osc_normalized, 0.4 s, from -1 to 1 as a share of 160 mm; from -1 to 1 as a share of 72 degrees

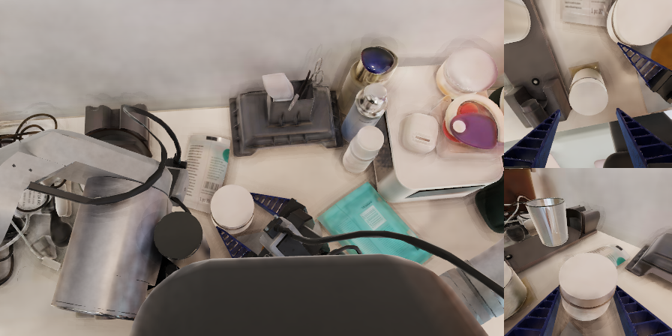R 263 16 41, 62 73 -28, 77 -64 0, 65. L 175 103 98, -1 0 -100, -19 -98 0, 76. Camera 134 -5 741, 27 -1 -96, -3 -100 0

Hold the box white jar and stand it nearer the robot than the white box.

[-0.007, 0.019, 0.018, 0.000, 0.000, 0.000, 0.03, 0.002, 0.002, -0.001, 0.000, 0.000, 0.000, -0.47]
